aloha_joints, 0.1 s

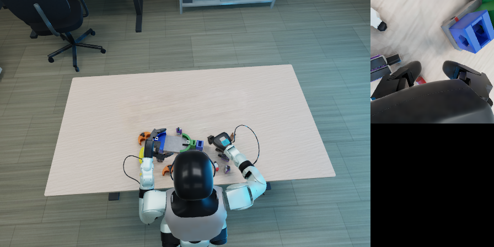R joints -31 -42 36 22 -45 -9 -19, 314 -126 38, 16 25 -96, 70 65 29, 31, tips -11 62 127, -11 102 125, -47 42 56. L joints -6 16 8 -34 -2 20 -6, 276 103 224, 29 -96 -5, 88 25 40, 94, tips 19 25 124, 20 135 130, 46 40 54. Camera -112 27 1105, 47 -1 -88, -5 -100 -2
[-0.108, 0.279, 0.140, -0.602, -0.036, 0.355, -0.107, 1.00, 0.019, 0.025, 0.124, 0.020, 0.135, 0.130, 0.046, 0.040, 0.054, -0.539, -0.728, 0.625, 0.380, -0.792, -0.165, -0.325, 0.32, -0.011, 0.062, 0.127, -0.011, 0.102, 0.125, -0.047, 0.042, 0.056]

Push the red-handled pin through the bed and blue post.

[-0.108, 0.279, 0.140, -0.602, -0.036, 0.355, -0.107, 1.00, 0.019, 0.025, 0.124, 0.020, 0.135, 0.130, 0.046, 0.040, 0.054, -0.571, -0.775, 0.672, 0.393, -0.926, -0.174, -0.392, 0.30, -0.012, 0.062, 0.127, -0.012, 0.103, 0.125, -0.047, 0.042, 0.055]
